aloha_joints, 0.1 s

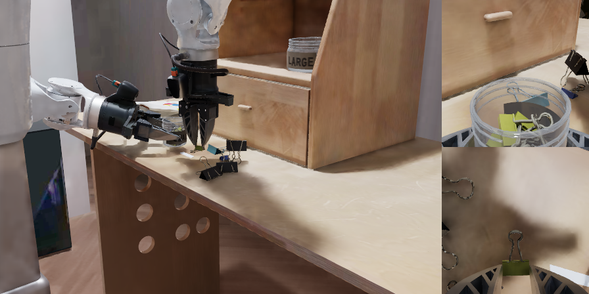R joints 18 -83 -54 -94 -9 -24 33, 373 -29 39, -1 0 -100, -29 96 0, 18. L joints 112 -74 -85 -99 -4 -3 -36, 381 73 35, 69 -68 -26, -70 -71 0, 50. Camera -197 -792 323, 61 74 -29, 77 -64 -1
[1.960, -1.295, -1.480, -1.733, -0.073, -0.056, -0.626, 0.56, 0.318, -1.457, -0.940, -1.645, -0.156, -0.425, 0.574, 0.20]

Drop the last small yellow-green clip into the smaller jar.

[1.960, -1.295, -1.480, -1.733, -0.073, -0.056, -0.626, 0.10, 0.428, -1.462, -0.886, -1.674, -0.123, -0.513, 0.603, 0.14]
